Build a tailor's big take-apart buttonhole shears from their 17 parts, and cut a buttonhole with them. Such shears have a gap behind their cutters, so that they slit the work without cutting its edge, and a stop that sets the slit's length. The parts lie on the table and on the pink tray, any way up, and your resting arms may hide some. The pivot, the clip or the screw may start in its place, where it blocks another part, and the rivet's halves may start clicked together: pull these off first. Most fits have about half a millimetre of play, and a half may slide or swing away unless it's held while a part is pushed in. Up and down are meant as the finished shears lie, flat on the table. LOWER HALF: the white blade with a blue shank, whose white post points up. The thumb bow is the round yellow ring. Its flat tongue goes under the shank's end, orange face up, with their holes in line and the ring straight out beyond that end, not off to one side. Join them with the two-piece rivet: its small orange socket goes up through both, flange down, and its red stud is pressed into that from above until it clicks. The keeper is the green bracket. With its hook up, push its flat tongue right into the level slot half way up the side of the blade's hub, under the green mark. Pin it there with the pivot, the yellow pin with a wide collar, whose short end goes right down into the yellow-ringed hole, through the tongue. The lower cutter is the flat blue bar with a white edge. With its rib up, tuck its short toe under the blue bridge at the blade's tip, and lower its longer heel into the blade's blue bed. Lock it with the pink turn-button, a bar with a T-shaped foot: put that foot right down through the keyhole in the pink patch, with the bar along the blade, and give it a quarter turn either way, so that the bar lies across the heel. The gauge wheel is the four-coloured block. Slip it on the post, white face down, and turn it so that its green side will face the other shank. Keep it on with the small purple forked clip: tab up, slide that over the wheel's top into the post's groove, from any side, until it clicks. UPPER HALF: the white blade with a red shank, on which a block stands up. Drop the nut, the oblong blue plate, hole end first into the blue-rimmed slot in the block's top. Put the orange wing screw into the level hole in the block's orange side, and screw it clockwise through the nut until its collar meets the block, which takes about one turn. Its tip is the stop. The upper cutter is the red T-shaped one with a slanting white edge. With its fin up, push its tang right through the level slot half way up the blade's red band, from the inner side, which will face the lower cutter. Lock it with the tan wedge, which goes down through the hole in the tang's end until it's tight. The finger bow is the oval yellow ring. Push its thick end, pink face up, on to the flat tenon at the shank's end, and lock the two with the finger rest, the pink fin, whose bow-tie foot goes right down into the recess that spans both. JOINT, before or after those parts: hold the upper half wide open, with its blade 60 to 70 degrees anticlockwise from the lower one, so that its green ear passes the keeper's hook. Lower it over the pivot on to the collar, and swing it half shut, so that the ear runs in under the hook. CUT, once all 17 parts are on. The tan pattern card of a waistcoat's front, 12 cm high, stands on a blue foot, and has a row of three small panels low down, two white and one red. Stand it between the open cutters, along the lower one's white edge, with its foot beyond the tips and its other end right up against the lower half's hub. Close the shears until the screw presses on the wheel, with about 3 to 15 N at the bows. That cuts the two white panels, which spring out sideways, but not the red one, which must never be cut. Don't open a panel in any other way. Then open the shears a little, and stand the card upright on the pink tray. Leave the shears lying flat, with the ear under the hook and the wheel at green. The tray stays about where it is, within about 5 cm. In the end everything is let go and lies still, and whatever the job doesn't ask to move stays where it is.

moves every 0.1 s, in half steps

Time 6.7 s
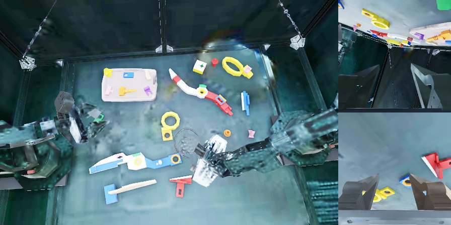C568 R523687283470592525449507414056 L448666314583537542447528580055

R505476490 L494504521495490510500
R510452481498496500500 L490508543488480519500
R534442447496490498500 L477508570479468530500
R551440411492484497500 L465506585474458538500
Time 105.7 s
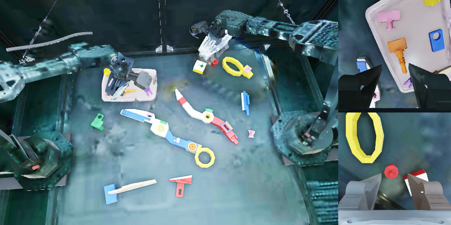C568 R545691385502600500429501429049 L457684348502600500535499594047

R519508488
R513506491
R509508493
R505510492
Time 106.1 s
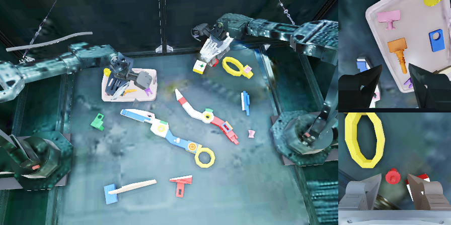C568 R547693384502600500429501429049 L457684348502600500535499594047

R505512492
R505514492
R507512491
R507510491
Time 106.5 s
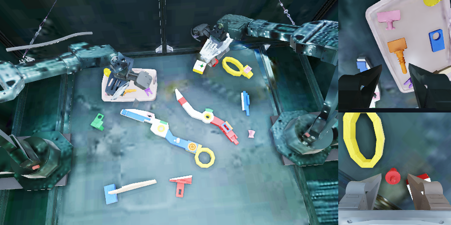C568 R546694385501600501429502429049 L457684348502600500535499594047

R507510491
R507508491
R507508491
R507508491
R507508491
R507508491
R507508491
R507510491
R505508492
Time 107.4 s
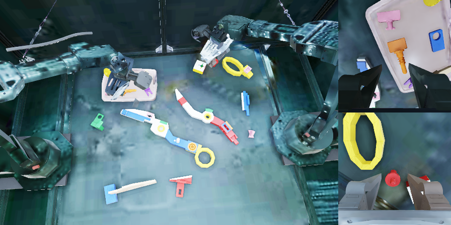C568 R547695384501600501430501429049 L457684348502600500535499594047

R503504494
R502502496
R502504496
R502502496
R502504496
R502504496
R502502496
R502502496
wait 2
R500500498500498500466
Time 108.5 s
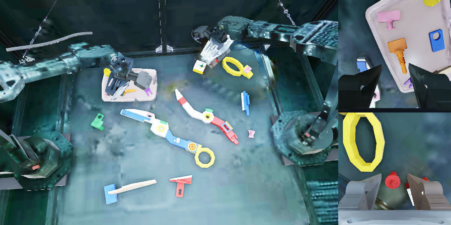C568 R547695383502600500430501429043 L457684348502600500535499594047

R500500500500498500466
R500500498500498500478
R500500500500500500491
R498500500500500500491
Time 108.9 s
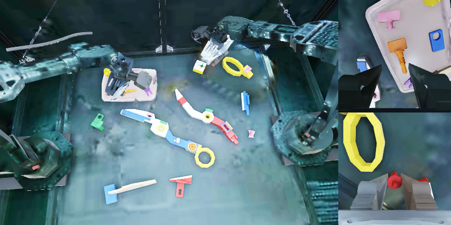C568 R548695383502600500430501428024 L457684348502600500535499594047

R500500498500500500491
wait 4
R496474496498498500490 L480494480502496502485
R495450493496498502490 L458488461506492505485
R478432464471486507490 L433478431509486509491
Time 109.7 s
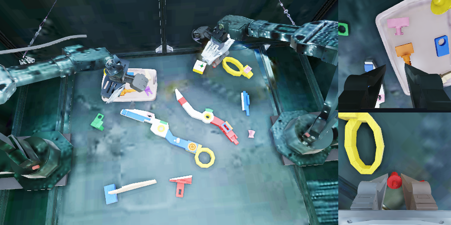C568 R548693381503600495432498427024 L452682343500600502531498595033

R460420438452476515490 L421472411511482511500
R450426414437470522490 L418466393515478512500
R448438404431470527490 L423462388519474512500
R444450398428470533490 L442458383523472510500
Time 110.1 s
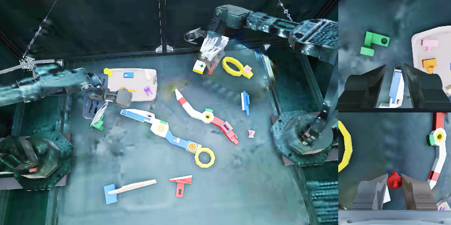C568 R540681365495591458448462424024 L439675325494599512515489598032

R445452394428470537490 L457458387527470511500
R443452392429474541490 L480458397529470507500
R443452390429476545490 L497458409530472503500
R441452387430480551490 L523456418532470497500
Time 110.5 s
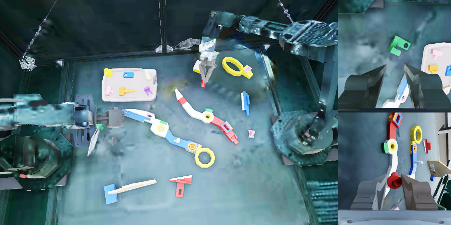C568 R531674347483562424474422443024 L436666306489596527494472596032

R442454381432482555490 L542454422535468494500
R442456379434490560490 L578450428540466486500
R442454377433494564490 L601448434542464480500
R442454377435504566490 L624450446541466474500
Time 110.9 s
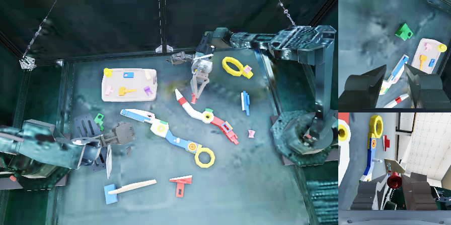C568 R521666327472520406510403476024 L449657292491589545469454583032

R444452378437510566490 L635454460539468472500
R446454382443516563490 L643462475535470469500
R447456386450520559490 L647466483532472467500
R457462409463518542490 L649470495528476465500
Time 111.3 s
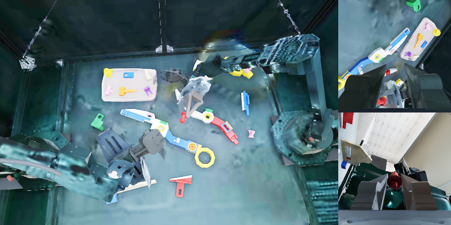C568 R511659307463479409545411502024 L473650287498580560445449566032

R469470428475514528490 L652474504526476464500
R484480464486508515490 L647482513522480466500
R493490487493504507490 L645486521519482468500
R500496498 L615496534515484475500
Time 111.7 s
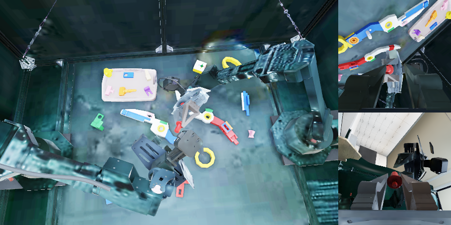C568 R507656300461470413552415506024 L498648287506573568430454555032

L586504539510486481500
L551504531507492489500
L526500519505496492500
L513498511505498494500
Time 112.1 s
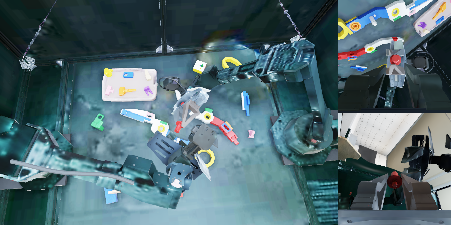C568 R507656300461470413553415506024 L506649291507571570426457551032

L509498507504498496500
L507498507
L507498507
L505498507
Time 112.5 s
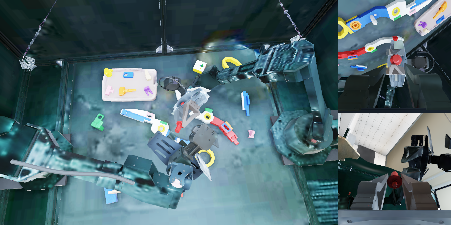C568 R508656300461469413553416506024 L506649291507571570426457551032

L507498507
L506500505
L504500504
L504498504
L503498506
L504498504
L504498504
L504498504
L504500504
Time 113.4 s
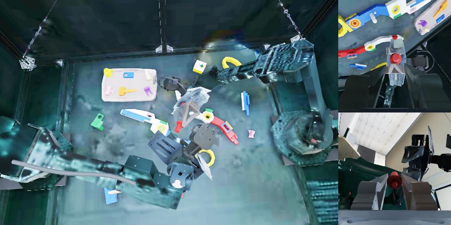C568 R508656300461469413553416506024 L506648291508570571425457550032

L502498504
hold
hold
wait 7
L501514514
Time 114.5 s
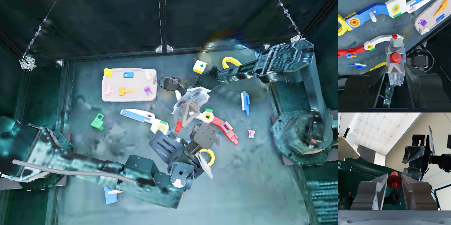C568 R508656300461469414553416506024 L507648292507570571425457550032

L500522524500502500500
L497522526
L498522522
L498518518
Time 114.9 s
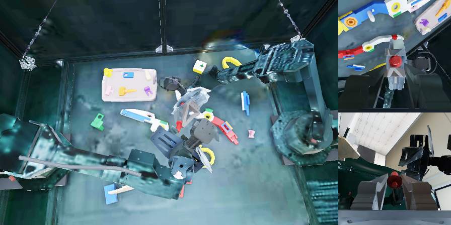C568 R508656300461469414553416506024 L507652296508570571425457550032

L498516516
L497514512
L497514512
L497514510
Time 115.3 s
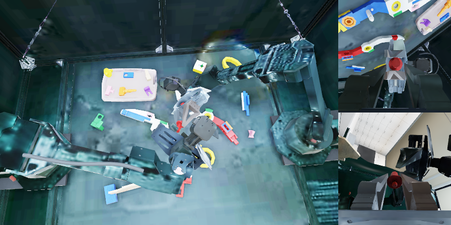C568 R508656300461469414553416506024 L507654298508570571425457550032

L497514512
L497516514
L495512510
L496510504
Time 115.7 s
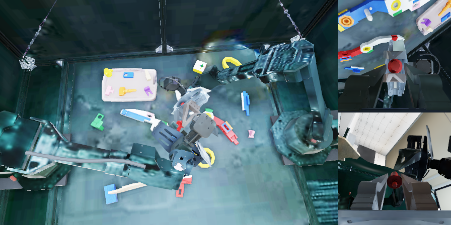C568 R508656300461469414553416506024 L508655300508570571425458550032

L496506500
L494506499
L494506497
L496506498
L496504500
L496504500
L496504498
L496504500
L496504500
L498504498
hold
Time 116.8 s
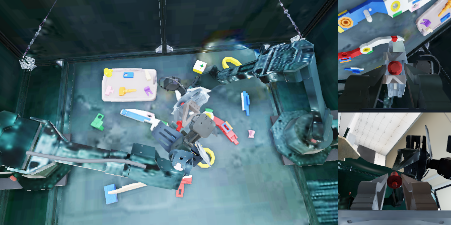C568 R508656300461469414553416506024 L507656300508570571425457550032

hold
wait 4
L498500500500502502473
L498500500500502502473
L500498500500502500486
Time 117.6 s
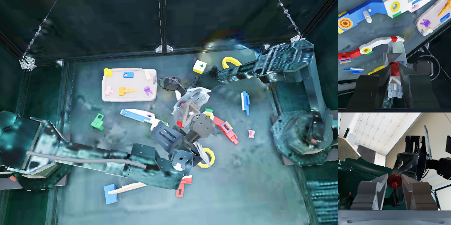C568 R508656300461469413553415506024 L507657300508570571425457550013

L500498498500500500493
L500498500500500500493
L500498500500500500493
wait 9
R500498496
R500500496500500500522
R500498498500500500522
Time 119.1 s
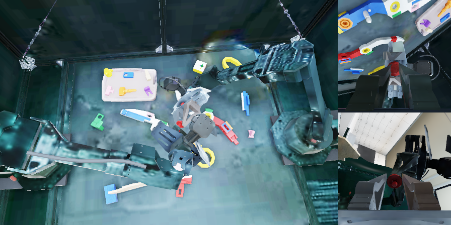C568 R508656300460469414553416506036 L507657300508570571425457550013

R502500498500500500516
hold
hold
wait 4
R508506519
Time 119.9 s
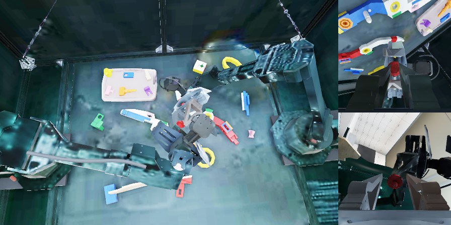C568 R508656300461469414553415507045 L507657300508570571425457550013

R516512540
R512516564
R500518580
R464488581
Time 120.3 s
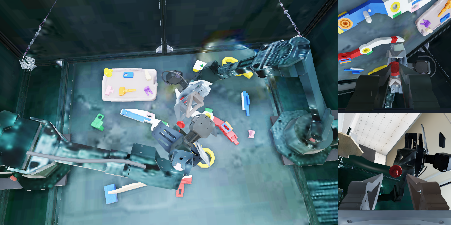C568 R509658309460469414553415507045 L507656300508570571425457550013

R434460574
R468428561 L486506495483490490490
R513412552 L475514491468478481490
R558410544 L469524491447458468490
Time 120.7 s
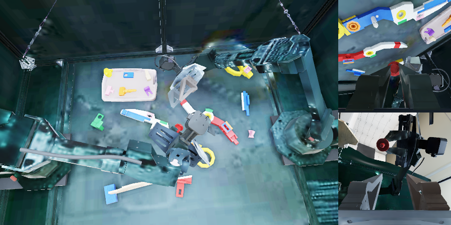C568 R506649318461468414552415508045 L505658298508578562419469549013

R585414537504502504500 L469532493434440461490
R578434526 L479542492426426458490
R558446522 L489544491424420458490
R531468513 L505544488428414460490
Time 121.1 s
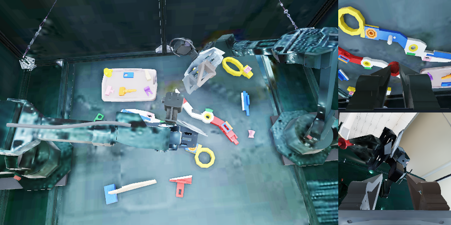C568 R517638324460469414553415507045 L503664297511596528401508512013

R516482504 L515542491429410463490
R506490501 L527544491431408467490
R504490502 L535546492433406469490
R502490500 L547548493434404473490
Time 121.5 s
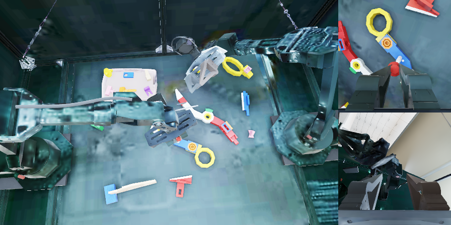C568 R518638324461469414553415507045 L509670296526596497416521450013

R502490500 L553556495434402477490
R502490500 L559570496438408482490
R502490502 L561576498443412484490
R502490502 L540578500463440492490
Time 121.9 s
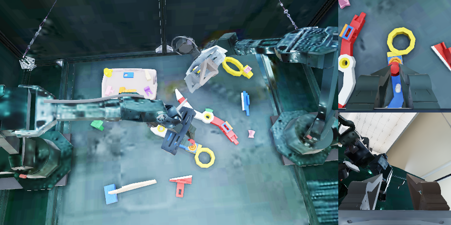C568 R518638324461469414553415507045 L520679296545588484456506410013

R502492502 L518576502478468498490
R502494502 L502554500490486503490
R502494502 L496534502494492503490
R502494500 L492522501496496504490
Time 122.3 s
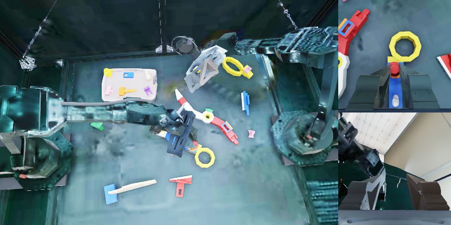C568 R518637324461469414553415507045 L522684296548586483464501407013

R502494500 L490522501495496506490
R502494500 L490522503497498506490
R502494500 L490520503497498506490
R502494500 L492520503498496504490
R500494500 L492520503
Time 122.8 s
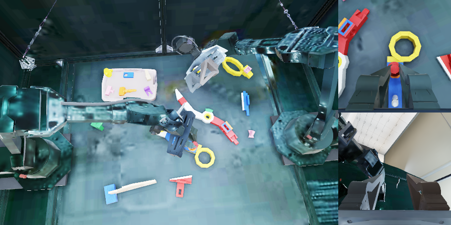C568 R518637324461469413553415507045 L522685296548586483465501406013

L492520503498496504490
L490520501497498506490
L490520501497498506490
L490520501497498506490
L492520501498498504490
L492518501496498504490
L492520501495496506490
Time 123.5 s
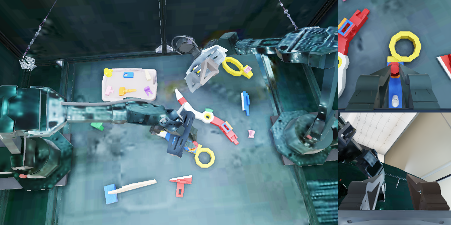C568 R518637324461469413553415507045 L522685296548586483465501407013

L490520501497498506490
L492518501
L492518501
L494518501
L494522499
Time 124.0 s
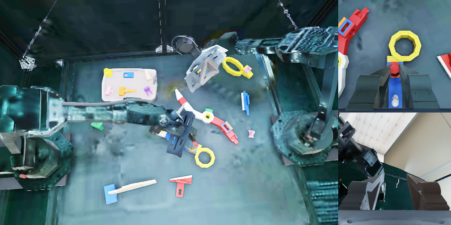C568 R518637324461469413553415507045 L522685296548586483464501407013

L496528500496496502490
L496532500
L494530499
L490526499
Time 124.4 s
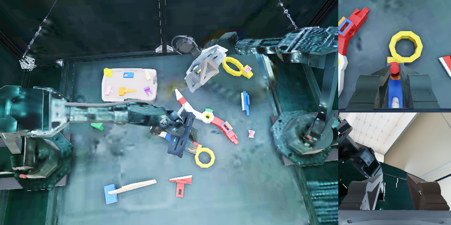C568 R518637324461469413553415507045 L523686296549586482465501406013

L490522499
L490520499
L490520499
L490520499
L490520501
L490520499
L490520499
L490520501
L490520501
L490520499
L490520499
L490520499
L492518499
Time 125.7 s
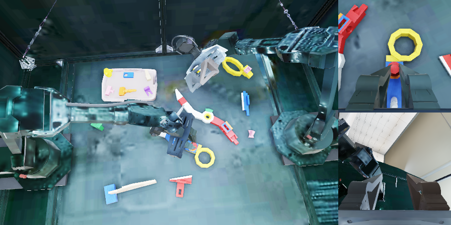C568 R518637324461469413553415507045 L522688295548586482465500406013

L496510502
L498506502
hold
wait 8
L498500500500500498490
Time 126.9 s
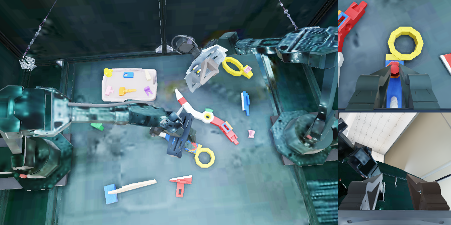C568 R518637324461469413553415507045 L521689296547586482466499406013

L498498500
L498502502
L500506502
L500510502
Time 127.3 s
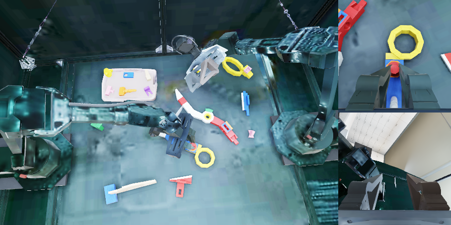C568 R518637324461469413553415507045 L521690296548586482466499406013

L500514500
L498518500
L498518500
L496512500
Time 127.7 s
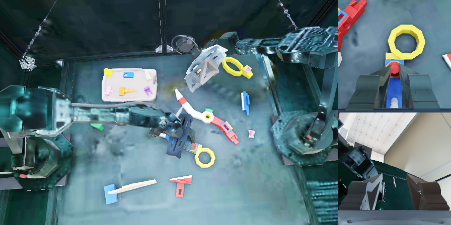C568 R518636324461469413553415507045 L521691296549585482466500406013

L496512500
L496512500
L496512500
L496512500
L496512500
L496512500
L496510500
L496510500
L496510500
L496510500
L496510500
L496510500
L496510500
L496510500
L494516499
L492522499
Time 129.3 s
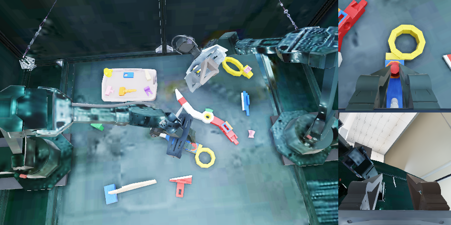C568 R518636324461469413553415507045 L522691296549585482466500406013

L492526499
L490530499
L488528499
L488528499
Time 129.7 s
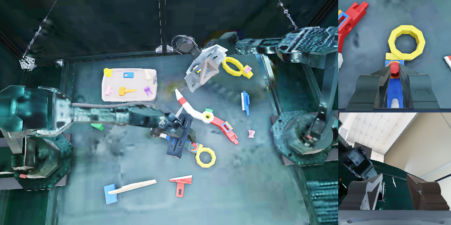C568 R518636324461469413553415507045 L522691296551584482467500406013

L488528499499502506490
L486528499499502506490
L486526499499502506490
L486528499499502508490
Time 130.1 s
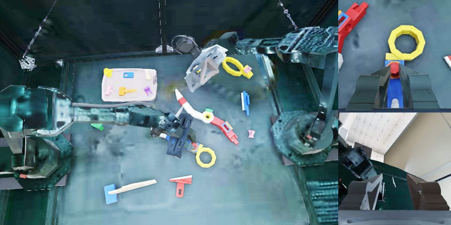C568 R518636324461469413553415507045 L522691296551584482466500406013

L486526499499502508490
L488526499499502508490
L488526499501502506490
L486528499501502508490
L486528499501502508490
L486528499499502508490
L488526501499500506490
L488526499499500508490
L486528499499500508490
L486530499501502506490
L486532501501502506490
